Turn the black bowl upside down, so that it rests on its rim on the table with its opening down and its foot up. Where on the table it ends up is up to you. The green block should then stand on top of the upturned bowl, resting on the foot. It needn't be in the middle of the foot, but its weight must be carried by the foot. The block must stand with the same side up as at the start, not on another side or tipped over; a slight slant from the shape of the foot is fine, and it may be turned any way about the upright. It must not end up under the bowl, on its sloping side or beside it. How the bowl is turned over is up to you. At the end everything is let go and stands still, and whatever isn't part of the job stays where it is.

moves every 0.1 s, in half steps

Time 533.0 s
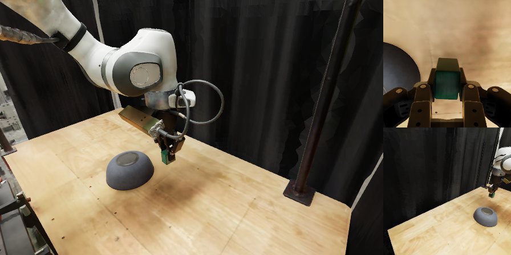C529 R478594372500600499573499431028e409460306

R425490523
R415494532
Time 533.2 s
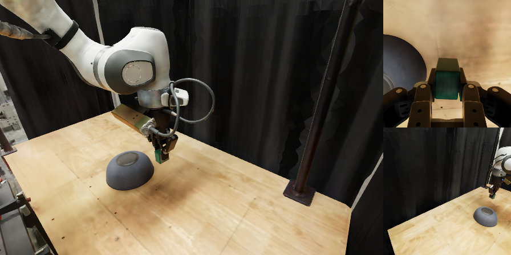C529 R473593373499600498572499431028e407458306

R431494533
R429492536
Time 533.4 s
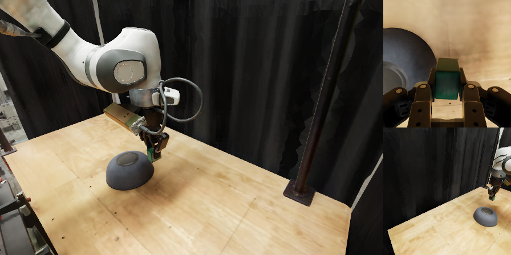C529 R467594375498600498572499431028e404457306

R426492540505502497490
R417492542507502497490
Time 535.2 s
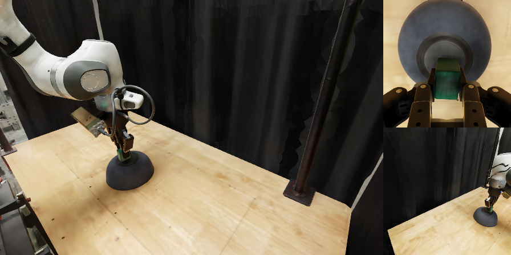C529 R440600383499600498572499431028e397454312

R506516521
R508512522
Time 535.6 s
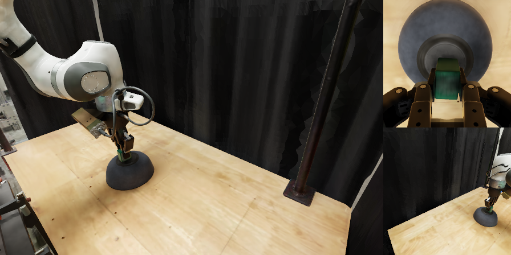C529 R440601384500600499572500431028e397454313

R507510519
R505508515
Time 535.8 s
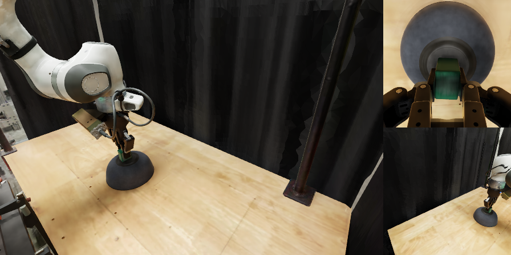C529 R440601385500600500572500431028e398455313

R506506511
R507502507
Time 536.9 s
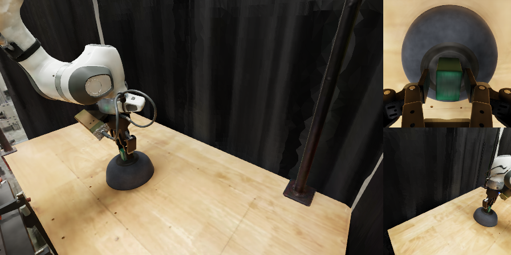C529 R440603386499600500572501431050e399456314

R502494498498500500512
R504492501
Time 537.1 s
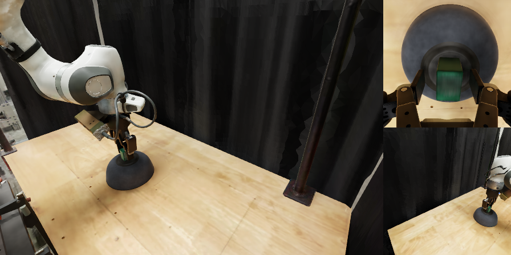C529 R441603386499600500572501431058e399456314

R504492499
R502492498
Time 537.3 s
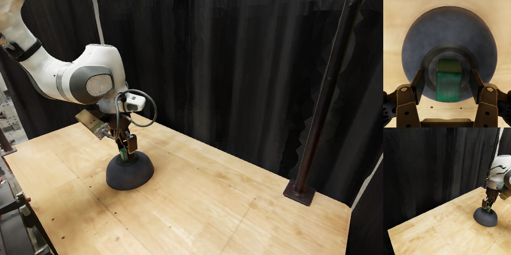C529 R441602386500600500572500431058e399456314

R501494496
R499496496
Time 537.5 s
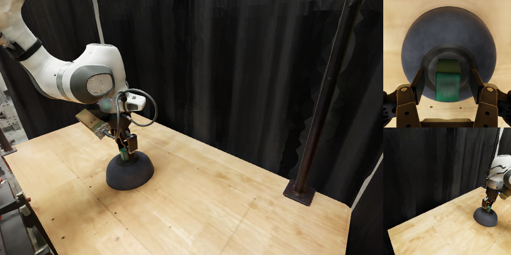C529 R441602386499600500572500431058e399456314

R498496498
R498496498
R498496498
R498464498
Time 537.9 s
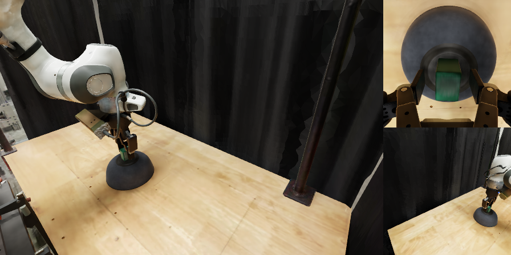C529 R441602386500600499572500431058e399456314

R498432498
R491392492
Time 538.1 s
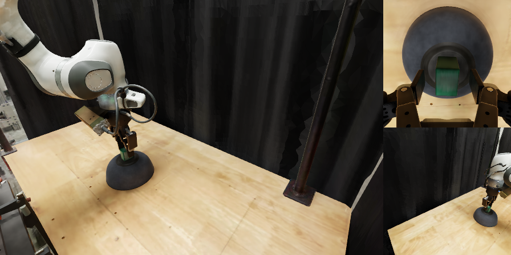C529 R441598386500600499572499430058e396454313

R484364485
R478368474
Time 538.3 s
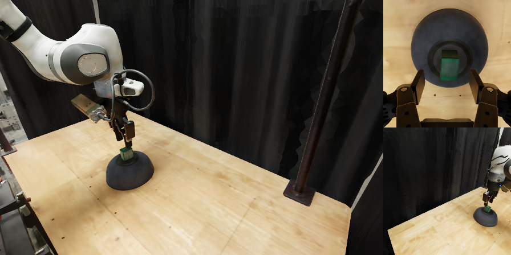C529 R441588387500600499571500430058e390450310

R472384463
R474430461
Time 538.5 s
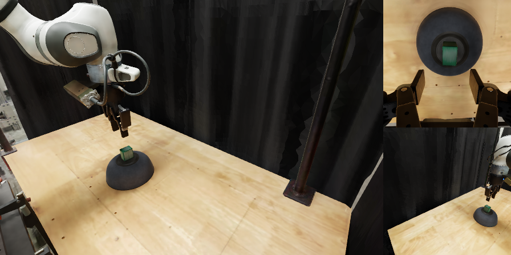C529 R439579386500600499571499430058e383446308

R482468466
R488494476
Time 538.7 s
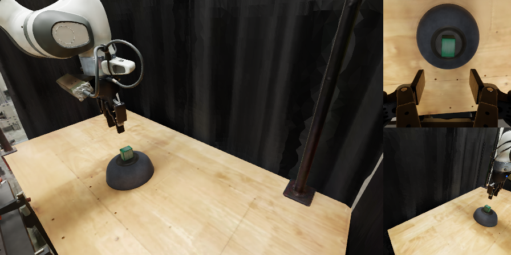C529 R438576384501600498571498430058e378445306

R493508483
R496510489
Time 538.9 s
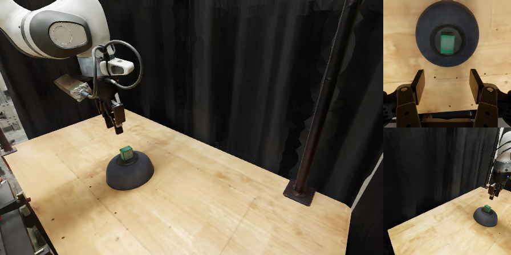C529 R438576383500600498572498430058e378444306

R499506494
hold
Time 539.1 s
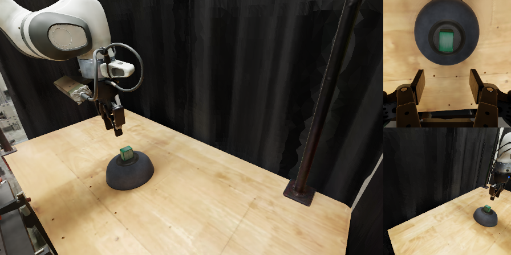C529 R437577382499600498572499431058e378444305

R501500506
R501498506
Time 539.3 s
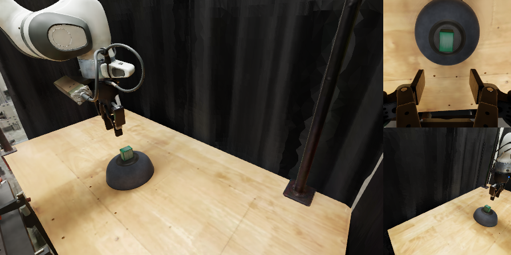C529 R437577382499600499572500431058e378444305

R499500506
hold
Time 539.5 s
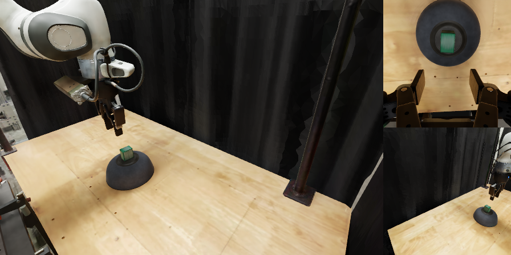C529 R437577382499600499572500431058e378444305

hold
hold
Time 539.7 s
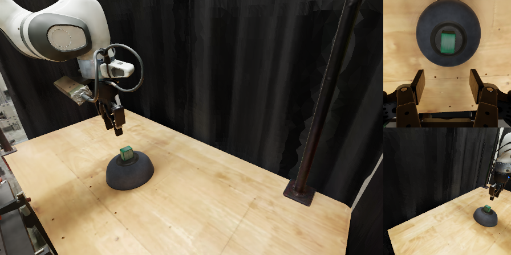C529 R437577383499600500572500431058e378444305

hold
hold
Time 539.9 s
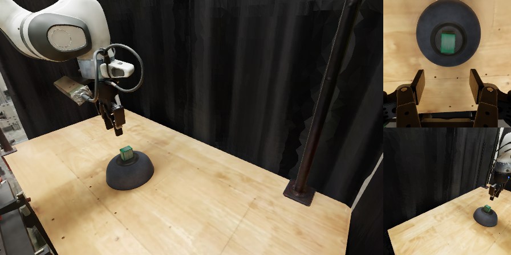C529 R437577383500600500572500431058e378444305

hold
hold
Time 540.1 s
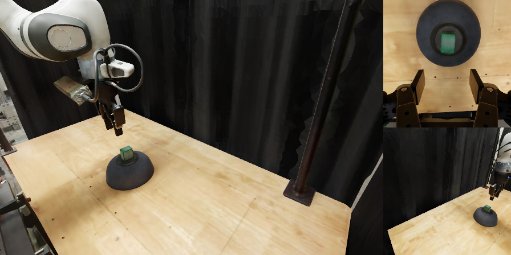C529 R437577383500600500572500431058e378444305

hold
hold
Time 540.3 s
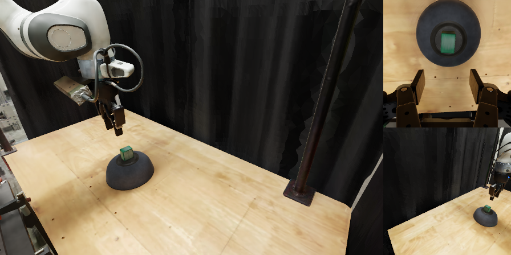C529 R437577383500600500572500431058e378444305

hold
hold
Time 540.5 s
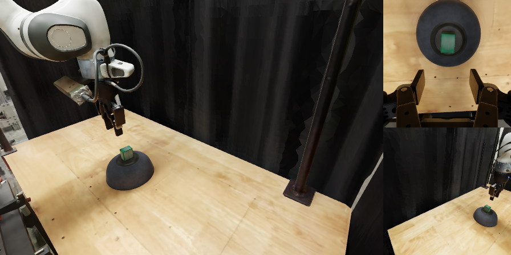C529 R437577383500600500572500431058e378444305

hold
hold
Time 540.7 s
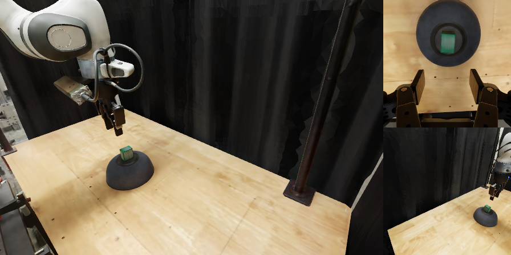C529 R437577383500600500572500431058e378444305

done
